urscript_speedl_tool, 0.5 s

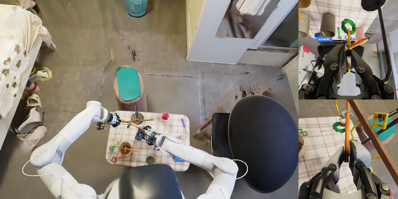R -42 1215 357, -73 43 54, 40 -37 84, 7. L -164 1187 390, 50 87 4, -8 0 100, 8. Camera 1433, 2 91 42, 100 -2 0

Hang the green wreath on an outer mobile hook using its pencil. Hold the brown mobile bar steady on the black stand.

speedl(in_tool([0.005, -0.017, 0.030, 0.00, 0.00, 0.00]), a=5) # right
rq_move(255) # right
speedl(in_tool([0.000, 0.000, 0.000, 0.00, 0.00, 0.00]), a=5) # left
rq_move(255) # left
